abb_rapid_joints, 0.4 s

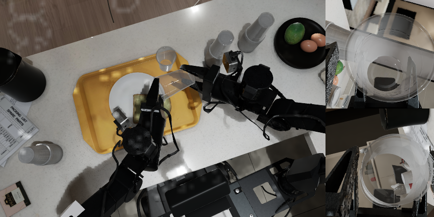R joints 33 83 -49 -35 8 90, 388 -99 265, 73 65 -23, -30 0 -95, 55. L joints -57 101 -67 -35 27 -88, 381 -23 265, 81 -52 -26, 31 0 95, 79. Camera 239 30 865, 16 -7 -99, -40 -92 0
T_ROB_R: MoveAbsJ [33.1,82.6,-49.1,-34.8,7.5,89.9], vmax, fine, tool0;
T_ROB_R: g_MoveTo 54.6;
T_ROB_L: MoveAbsJ [-57.2,100.9,-66.7,-34.5,27.0,-88.3], vmax, fine, tool0;
T_ROB_L: g_MoveTo 78.8;

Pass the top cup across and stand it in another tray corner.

T_ROB_R: g_MoveTo 52.8;
T_ROB_L: MoveAbsJ [-57.3,100.9,-66.7,-34.5,27.2,-88.3], vmax, fine, tool0;
T_ROB_L: g_MoveTo 70.3;
